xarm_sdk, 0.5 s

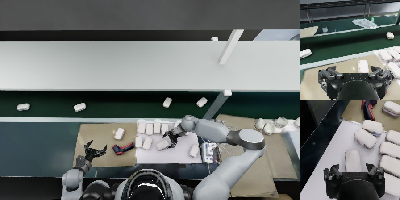R 337 -103 71, -20 46 -86, 92 40 0, 81. L 310 346 197, 81 -19 -55, -25 -97 -3, 102. Camera 35 -13 1306, 47 2 -88, 1 -100 -2
right.set_servo_cartesian([336.9, -103.0, 70.8, -179.9, -30.4, 113.4])
right.set_gripper_position(674)
left.set_servo_cartesian([309.9, 346.2, 196.8, -176.4, -56.4, -17.4])
left.set_gripper_position(850)

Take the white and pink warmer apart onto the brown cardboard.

right.set_servo_cartesian([333.7, -94.1, 53.3, -180.0, -30.3, 114.4])
right.set_gripper_position(635)
